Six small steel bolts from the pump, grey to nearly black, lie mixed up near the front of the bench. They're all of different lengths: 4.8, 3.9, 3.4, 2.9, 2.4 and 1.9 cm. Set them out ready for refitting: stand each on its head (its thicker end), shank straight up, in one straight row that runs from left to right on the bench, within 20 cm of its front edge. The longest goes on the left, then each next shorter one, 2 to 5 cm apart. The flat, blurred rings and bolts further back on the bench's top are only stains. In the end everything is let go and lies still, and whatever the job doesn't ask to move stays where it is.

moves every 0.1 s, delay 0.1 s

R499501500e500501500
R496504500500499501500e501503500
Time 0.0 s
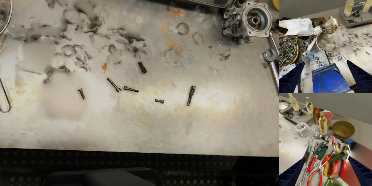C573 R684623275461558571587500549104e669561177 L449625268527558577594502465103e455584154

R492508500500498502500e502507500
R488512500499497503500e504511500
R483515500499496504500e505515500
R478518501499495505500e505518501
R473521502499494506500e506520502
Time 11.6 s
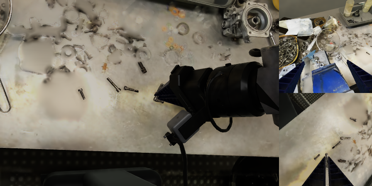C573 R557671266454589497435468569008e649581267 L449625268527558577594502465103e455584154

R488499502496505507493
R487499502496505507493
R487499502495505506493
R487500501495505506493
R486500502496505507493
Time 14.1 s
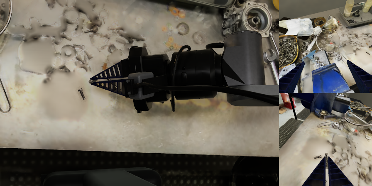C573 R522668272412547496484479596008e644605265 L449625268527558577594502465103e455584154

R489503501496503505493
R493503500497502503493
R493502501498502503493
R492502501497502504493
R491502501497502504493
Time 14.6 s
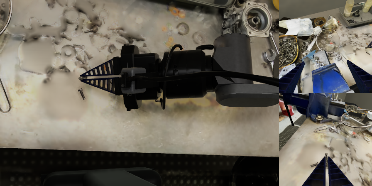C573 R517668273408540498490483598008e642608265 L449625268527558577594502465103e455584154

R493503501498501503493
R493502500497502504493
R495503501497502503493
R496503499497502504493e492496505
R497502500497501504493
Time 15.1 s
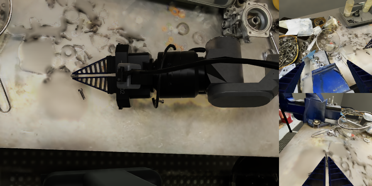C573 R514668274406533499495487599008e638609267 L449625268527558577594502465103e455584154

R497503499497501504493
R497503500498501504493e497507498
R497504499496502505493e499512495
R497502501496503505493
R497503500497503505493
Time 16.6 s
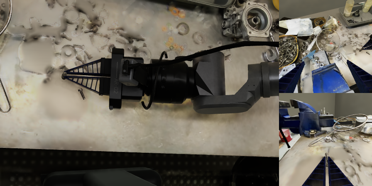C573 R510671275401514505505501600008e632615266 L449625268527558577594502465103e455584154

R500502499500500500519
R500502498500499500514
R500502498
hold
hold
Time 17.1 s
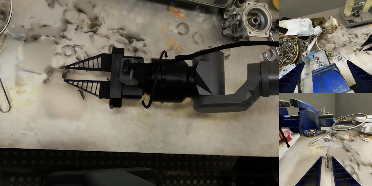C573 R510671275401514504504500600025e633614266 L449625268527558577594502465103e455584154

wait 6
R505495500498500498500
R509490500497500495500
R510483502494500491500
R509478500492500489500
R509483501493500490500e516482501
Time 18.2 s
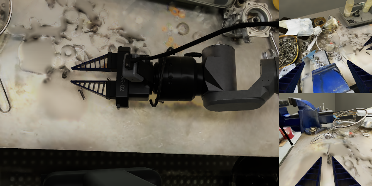C573 R514667275404527502505510599025e637608267 L449625268527558577594502465103e455584154

R510491501493500491500
R512499502493501491500
R512501501493501491500
R512504499493501490500
R512504500494500489500
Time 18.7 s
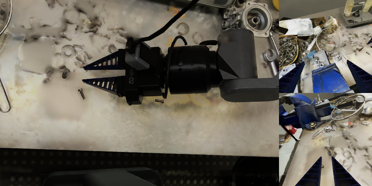C573 R521667274410544499509522597025e640599269 L449625268527558577594502465103e455584154

R511504500493500489500
R512505501494500488500e497485505
R512506499494500488500e499493502
R509503500494502490500
R506502501497501493500
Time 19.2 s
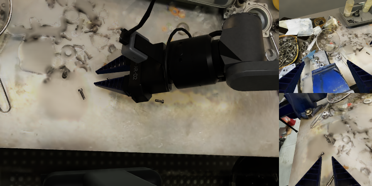C573 R527670274421561493517532593025e638591272 L449625268527558577594502465103e455584154

R505502500498500494500
R507504499496501492500
R506504500496501492500
R504502500498501495500
R504501501497501492500
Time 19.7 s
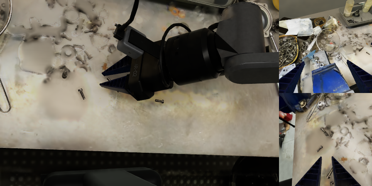C573 R529672273428569491523535591025e634587274 L449625268527558577594502465103e455584154

R505503499495502488500
R503501501496503486500
R503501501496503485500
R502500502496503485500
R503501502496503485500
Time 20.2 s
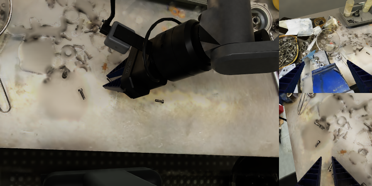C573 R532674272448584486537536585025e624581277 L449625268527558577594502465103e455584154

R502500502497504485500
R502500502497505485500
R502500502497504485500
R503501503498505484500
R503501502498505484500
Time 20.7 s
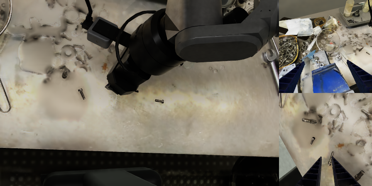C573 R534675272473595484554529579025e608577278 L449625268527558577594502465103e455584154

R503501502499505484500
R503501503499505484500
R502500502499505484500
R503501502500506484500
R503501502501506484500
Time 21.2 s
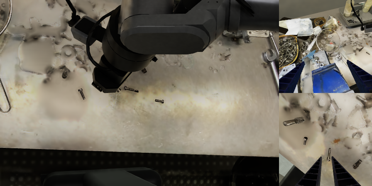C573 R536676271501598482567513573025e590577275 L449625268527558577594502465103e455584154

R503501503501505485500
R502500503501505487500
R501499502500503493500
R500499502
hold
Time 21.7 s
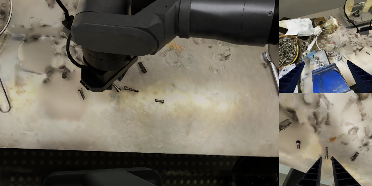C573 R537676272517597482573500569025e577581270 L449625268527558577594502465103e455584154

hold
hold
R499501500
R498502501
R498503501
R499503501
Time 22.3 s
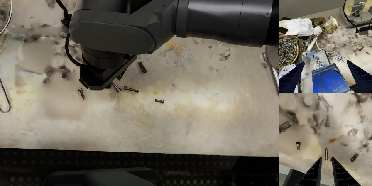C573 R537677273517597482573500569025e577581270 L449625268527558577594502465103e455584154

R499503501
R499503501500501500500
R500503501
R500503501
R500503500
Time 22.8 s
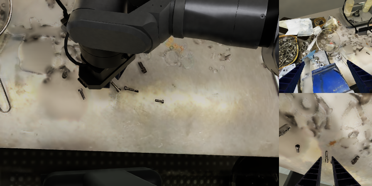C573 R537678273517597481573500568025e576583270 L449625268527558577594502465103e455584154

R500504500
R500504500
R499504500
R499502501501500500474
R500501501500500500474
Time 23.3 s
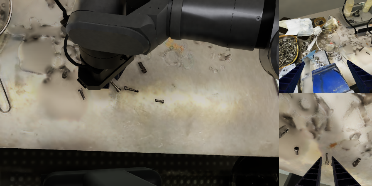C573 R536680273517597482573500568013e576584269 L449625268527558577594502465103e455584154

R500500501500500500487
R500500500500500500495
R500500500500500500495
R500500500500500500495
R500491500502497505495
R499483501504495509495
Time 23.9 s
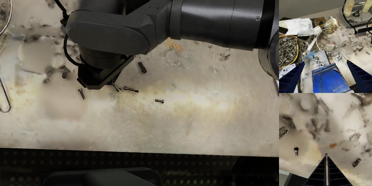C573 R536679273514597483572501569006e578582270 L449625268527558577594502465103e455584154

R494486501505492512495
R488494500505491514495
R487497499505491514495
R488496500505491514495
R493497499503494509495
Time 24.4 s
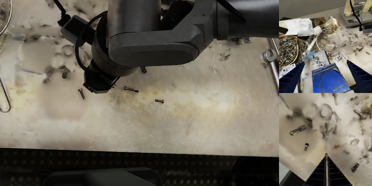C573 R531676274492599493560510580006e589574275 L449625268527558577594502465103e455584154

R494497499503495508495
R490497501504494510495e518502505
R493497501503494509495e517503505
R492498498502494510495
R493497500503494511495
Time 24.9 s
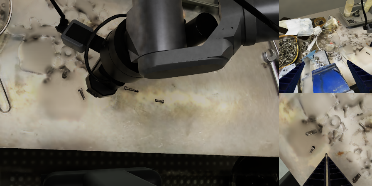C573 R527674274476597498549514586006e598573277 L449625268527558577594502465103e455584154

R496498499502495509495
R497499499502494510495
R496499500503492513495
R498500499503492515495
R498500498503493515495
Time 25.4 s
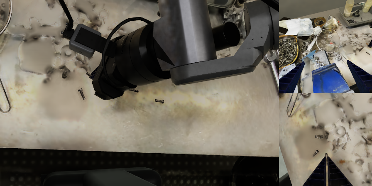C573 R524673275455589499534518592006e610575278 L449625268527558577594502465103e455584154

R499500498503493515495
R498499498503493516495e536524498
R499500499503494516495e536528495
R497499498503495517495
R497498499503495517495
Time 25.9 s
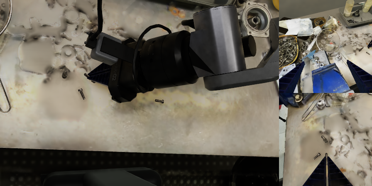C573 R522673275431572497516519597006e625585277 L449625268527558577594502465103e455584154

R498499499503496516495
R499501502504497516495
R499501501505497517495
R500501502505497516495
R500502501505498516495
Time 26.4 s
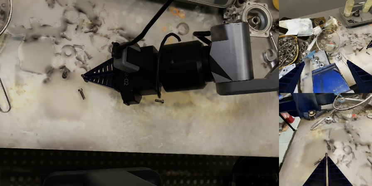C573 R520671274412547495502514599006e635596272 L449625268527558577594502465103e455584154

R500502502506498516495
R501503501506499516495
R501503502506499514495
R501504501505499513495
R501504502503499507495
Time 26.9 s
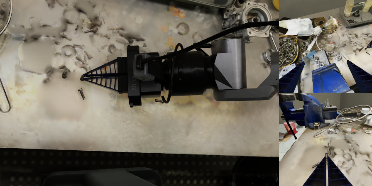C573 R519671274402520496496502600006e638607268 L449625268527558577594502465103e455584154

R501506502
R500503502e502507496
R500503501e503508495
R501502503501501500521
R501501503501501500521
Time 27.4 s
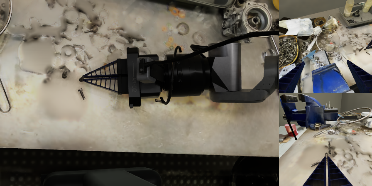C573 R519674274402520496496501600010e637611266 L449625268527558577594502465103e455584154

R500500502500501500515
hold
R500499502
hold
hold
hold
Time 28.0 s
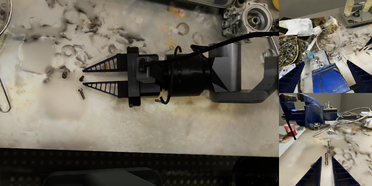C573 R519674274402520496496501600025e638610266 L449625268527558577594502465103e455584154

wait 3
R505494500
R509489501
R509484501
R508481500
R507485499494503501500
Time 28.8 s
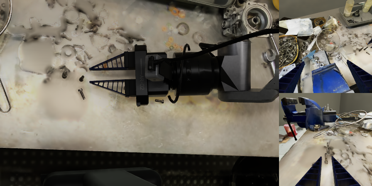C573 R523668275402520497497501600025e642608265 L449625268527558577594502465103e455584154

R506492499488505503500
R507497496485506503500
R508498497484508503500e512508488
R508498496482508503500e513508487
R508498497482508503500
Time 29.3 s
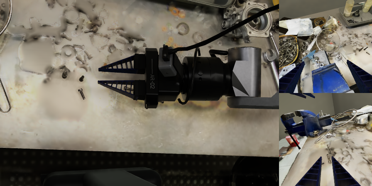C573 R527665274401515504508528596025e648608261 L449625268527558577594502465103e455584154

R508498498483508502500
R508498497483508502500
R507498497483508502500
R507499497483508502500
R508499497483509502500
